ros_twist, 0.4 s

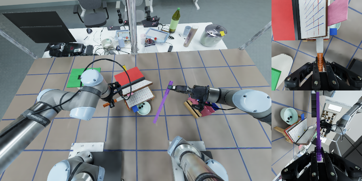R 419 -214 319, 34 92 -20, -28 30 91, 20. L 384 151 197, 0 0 -100, -91 -41 0, 21. Camera 181 -34 810, 42 3 -91, -2 -100 -5

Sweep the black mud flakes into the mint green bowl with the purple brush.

right_twist: {linear: {x: -0.087, y: 0.019, z: -0.215}, angular: {x: -0.64, y: 0.22, z: 0.75}}
right_gripper: {position: 0.000}
left_twist: {linear: {x: 0.000, y: 0.000, z: 0.000}, angular: {x: 0.00, y: 0.00, z: 0.00}}
left_gripper: {position: 0.000}
